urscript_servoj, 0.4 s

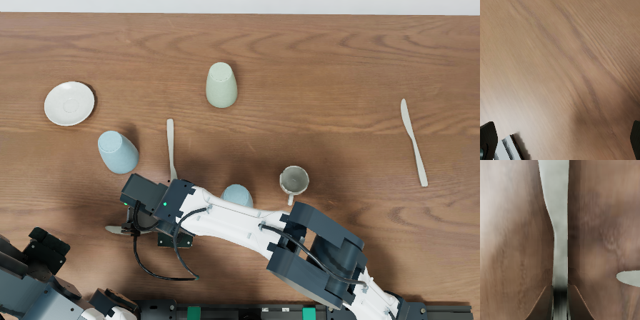R joints 66 126 92 -47 -4 -25, 182 164 24, 1 17 -99, 100 -1 1, 11. L joints 58 27 32 -52 1 0, 99 410 161, 36 58 -73, 85 -53 1, 90. Camera 28 35 899, 34 -1 -94, 0 -100 1
servoj([1.1436, 2.1989, 1.6124, -0.8142, -0.0621, -0.4293]) # right
rq_move(224) # right
servoj([1.0064, 0.4703, 0.5606, -0.9118, 0.0167, 0.0008]) # left
rq_move(5) # left

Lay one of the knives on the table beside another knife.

servoj([1.1543, 2.2116, 1.6111, -0.8098, -0.0831, -0.4371]) # right
rq_move(255) # right
rq_move(4) # left
